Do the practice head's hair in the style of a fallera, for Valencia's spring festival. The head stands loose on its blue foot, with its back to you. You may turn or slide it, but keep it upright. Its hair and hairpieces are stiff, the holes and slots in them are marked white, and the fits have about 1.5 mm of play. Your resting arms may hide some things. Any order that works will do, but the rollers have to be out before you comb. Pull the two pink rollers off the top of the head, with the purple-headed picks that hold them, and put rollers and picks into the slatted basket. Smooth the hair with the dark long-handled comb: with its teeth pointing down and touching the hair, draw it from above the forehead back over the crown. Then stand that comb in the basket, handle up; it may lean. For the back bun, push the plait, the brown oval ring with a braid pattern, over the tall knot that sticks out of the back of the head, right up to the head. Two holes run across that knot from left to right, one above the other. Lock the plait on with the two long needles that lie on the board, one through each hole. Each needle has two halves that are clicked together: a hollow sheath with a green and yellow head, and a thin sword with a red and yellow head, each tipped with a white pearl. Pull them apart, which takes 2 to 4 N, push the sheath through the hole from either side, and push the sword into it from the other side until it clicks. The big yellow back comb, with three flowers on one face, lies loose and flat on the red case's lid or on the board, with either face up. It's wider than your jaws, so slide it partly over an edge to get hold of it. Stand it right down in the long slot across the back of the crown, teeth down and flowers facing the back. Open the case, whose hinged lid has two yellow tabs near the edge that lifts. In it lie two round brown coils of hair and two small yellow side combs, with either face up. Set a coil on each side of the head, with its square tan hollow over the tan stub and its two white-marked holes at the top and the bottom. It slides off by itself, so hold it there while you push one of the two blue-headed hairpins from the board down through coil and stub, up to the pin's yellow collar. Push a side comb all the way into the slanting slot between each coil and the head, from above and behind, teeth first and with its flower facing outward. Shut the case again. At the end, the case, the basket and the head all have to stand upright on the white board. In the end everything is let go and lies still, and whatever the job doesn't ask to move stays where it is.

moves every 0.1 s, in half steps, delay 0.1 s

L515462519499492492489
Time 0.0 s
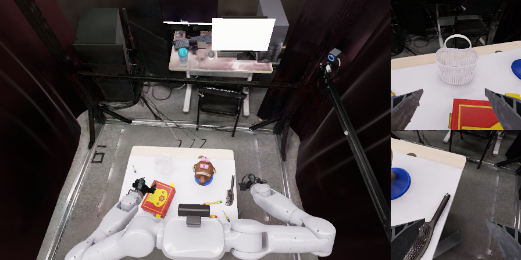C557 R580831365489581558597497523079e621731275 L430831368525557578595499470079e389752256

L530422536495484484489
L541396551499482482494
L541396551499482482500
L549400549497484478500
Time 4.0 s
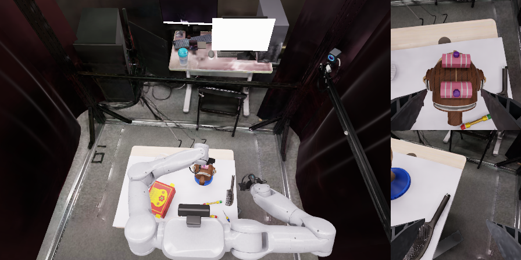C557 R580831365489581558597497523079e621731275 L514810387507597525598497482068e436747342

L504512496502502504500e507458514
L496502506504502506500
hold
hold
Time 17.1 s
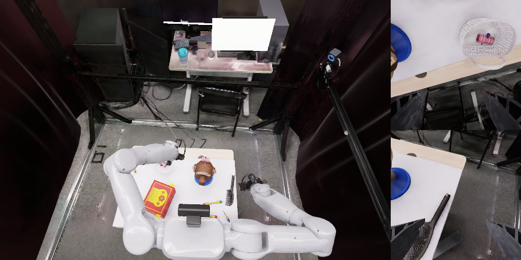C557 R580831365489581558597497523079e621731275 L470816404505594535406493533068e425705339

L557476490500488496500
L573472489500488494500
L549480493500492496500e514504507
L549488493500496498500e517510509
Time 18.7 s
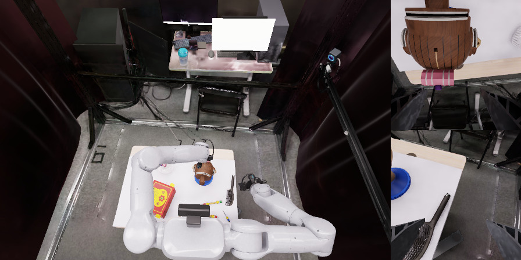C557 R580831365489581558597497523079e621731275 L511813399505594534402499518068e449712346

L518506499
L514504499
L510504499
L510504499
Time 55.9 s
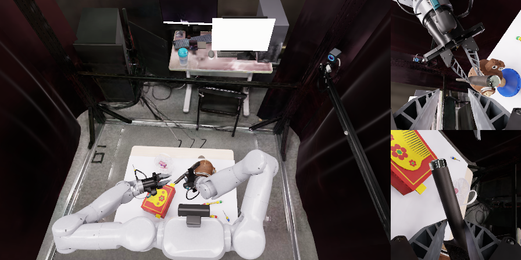C557 R483807365441564550480429568020e569705338 L467791358589523539490594467036e380728277

R486480503498466504490e515476487
R488480505498466506490e515484489
R487480507498468506490
R486480505498466504490
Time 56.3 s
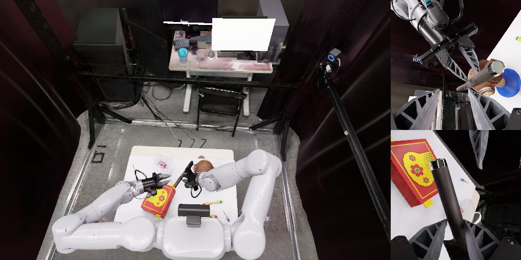C557 R479805361429564529465432565020e571701336 L467791358589523539490594467036e380728277

R484480505498466504490
R484482505500466506490
R483484509500464506490
R485488509496464504490
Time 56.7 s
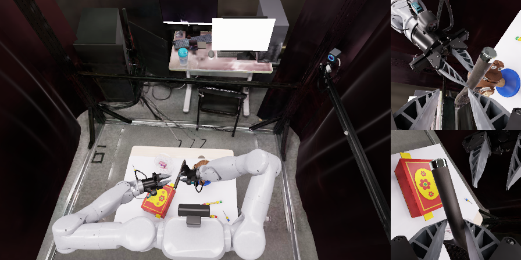C557 R476802359422562506452433556020e569700336 L467791358589523539490594466036e380728277

R485488519498470504490
R486490525500476504490
R488492525500480504490
R491494519500488502490
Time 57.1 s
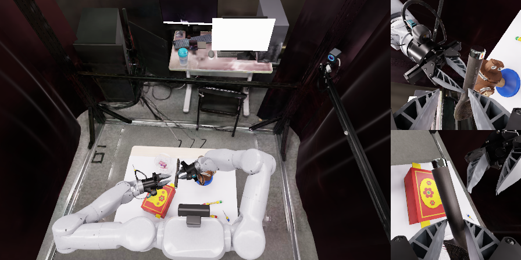C557 R473800361421560487442434548020e565703339 L467792358589523539490594466036e380728277

R493496520502492500490
R495494518502494502490e502518504
R495496520502494502490e504520504
R497496520500496502490
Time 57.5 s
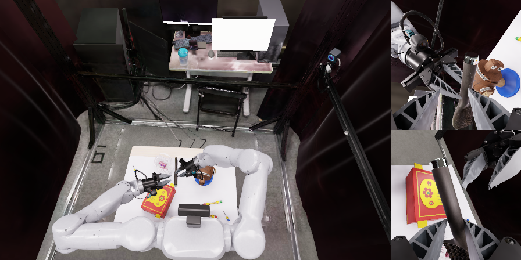C557 R472799364422559480439434544020e563706340 L467792358589523539490594466036e380728277

R497496520502496502490
R495496518502496502490
R497496516500496500490
R497496514500496502490
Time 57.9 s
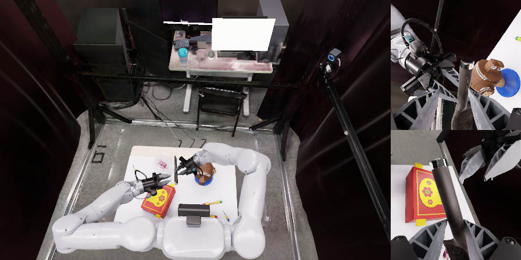C557 R472799366422559478438434542020e563708341 L467792358589523539490594466036e380728277

R497496516e508520503
R497498516502496500490e510522503
R497494518
R497494516502498502490
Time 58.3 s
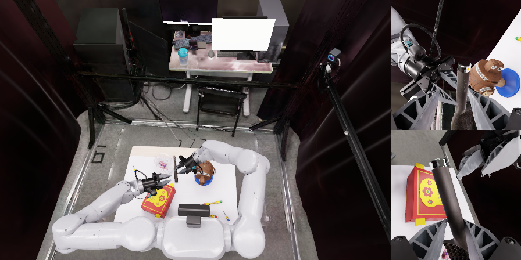C557 R472799368423558475437434541020e563711341 L467792358589523539490594466036e380728277

R497496514500496502490
R497496516
R495496516502498502490e506524502
R497496514e512526503
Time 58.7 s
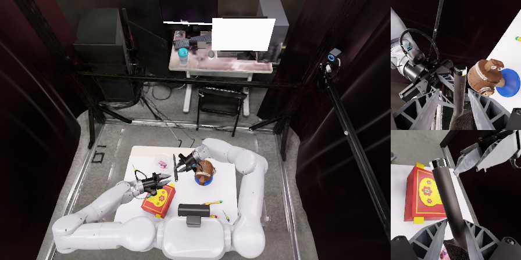C557 R472799369423558472436434539020e561713342 L467792358589523539490594466036e380728277

R499498512
R501498510
R499498508
R499496508
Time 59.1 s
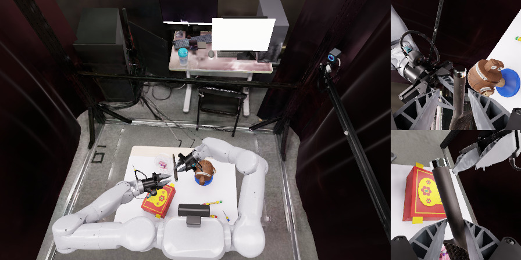C557 R471799370423557472436434539020e563716342 L467792358589523539490594466036e380728278

R501496508
R501498508
R499498508
R499496508
R500496506
R500496506
R500496506 L514508503498504504500
R499496508 L526516506496506506500
R499496508 L526514506496506504500
R502498506 L520510503
R502498506 L518508505
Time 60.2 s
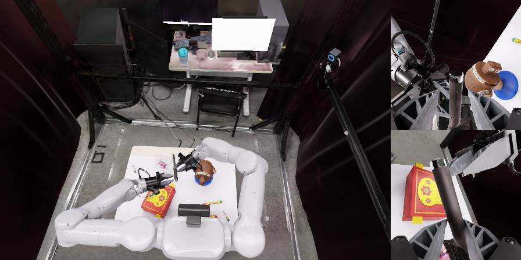C557 R471799370423557472436434539020e563716342 L471794359589526536487593465036e381727283

R500496506 L518506505
R500496506 L512504503
R500496506 L508504503
R500496506 L508504503
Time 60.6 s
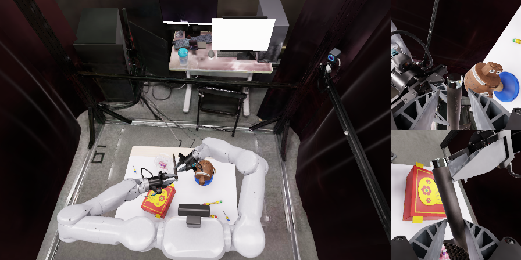C557 R471799370423557472436434539020e563716342 L474795360590527536486593465036e381727287

R500496506 L510502503
R500496506 L512502503
R500498506 L512502503
R500498504 L506502500498500500464
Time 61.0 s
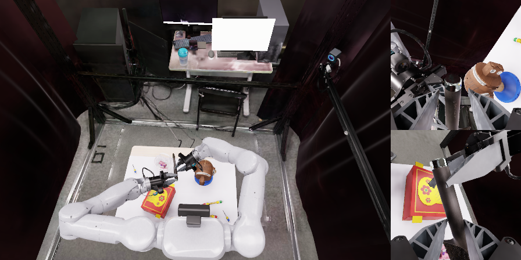C557 R471798371423557472436433539020e563716342 L476796360589527536486593465036e381727289

L502500500498500500464
L500500500500500500479
L500502500500500502483
L500502500500500502483
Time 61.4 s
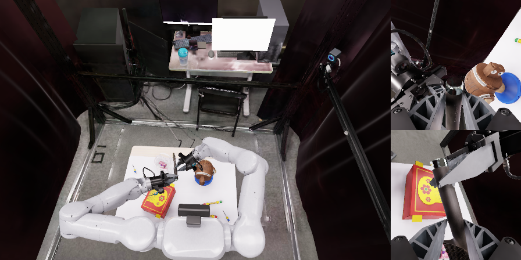C557 R471799371423558473436433539020e563716342 L477796361589527536487592464018e382727290

L500502498500500502483
hold
hold
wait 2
R500500500500498500521
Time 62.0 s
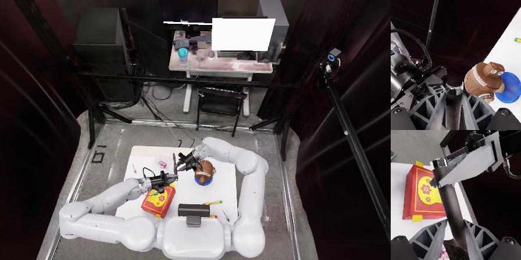C557 R471799371423558472436433539020e563716342 L477796361589527536486592464018e382727290

R500500500500498500521
R498500500500500500516
R500506498 L500496502
R502506496
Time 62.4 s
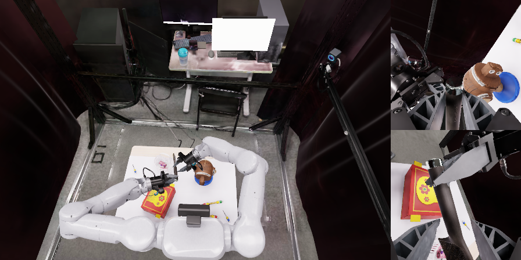C557 R471797371422557473437433538039e563715342 L476796360589528536485592464018e382727289

R502506496
R502506496
R518496503
R534484508
R543480513
R543482513e537500490
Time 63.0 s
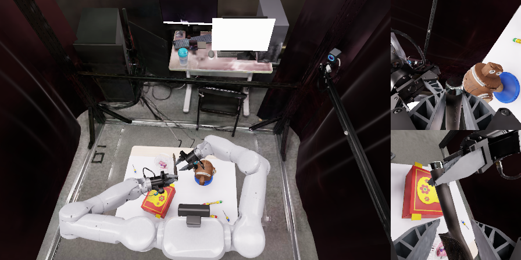C557 R474794373422556472437432538039e565714341 L476796360589528536486592464018e382727289

R532460506498500496500e539492489
R520436501
R510456501
R506488500
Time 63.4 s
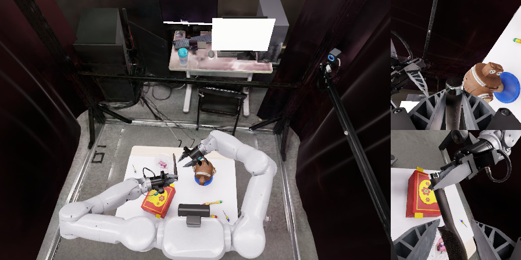C557 R479785374422557472437433539039e571711339 L476796360589528536486592464018e382727289

R504508494
R504508496
R504508496
R504508496
R504508496
R504508496
R504508496 L493496522488490495490
R504508498 L485492541476480492490
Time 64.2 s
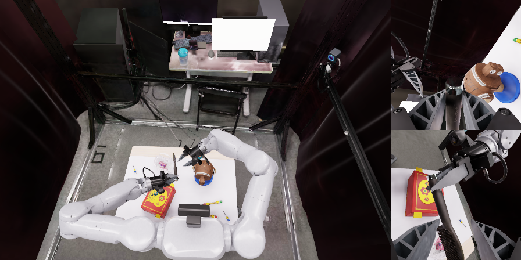C557 R479784374423557472437433539039e571710339 L476796361589527537487592462018e382727289

R502504498 L483492547472480494490
R502504498 L483490547472480492490
R502504500 L483492549474478492490
L481496549474478494490
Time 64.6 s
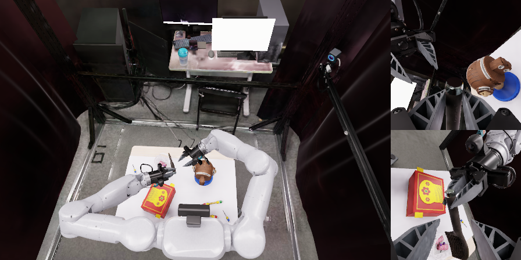C557 R480784374423557472436433539039e571710339 L472794371584530545501582443018e382727291

L483498549474480494490
L483498549474478494490
L483502547472478494490
L483504547472480492490
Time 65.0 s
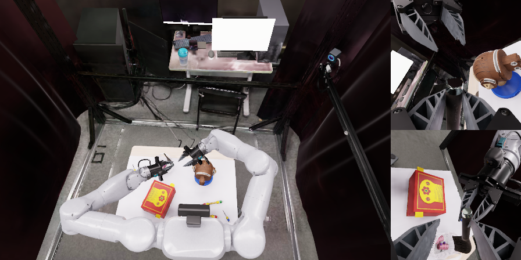C557 R480784374423558472436434539039e571710339 L468793381578536552516568429018e382726293

L483506549474480492490
L483508549474478494490
L483510547472478494490e507506522
L483510547472480494490e508506525
